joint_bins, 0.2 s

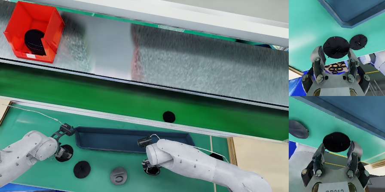R joints 26 -56 -27 -113 33 47 69, 332 -107 87, 0 0 -100, 40 -92 0, 75. L joints 145 11 -136 -119 -7 10 -68, 354 335 87, 15 -8 -99, -40 -92 1, 74. Camera 148 24 1016, 54 -6 -84, 7 -99 11

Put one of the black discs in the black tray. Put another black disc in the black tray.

129 115 124 151 135 121 128 126 134 152 122 135 110 152 139 125
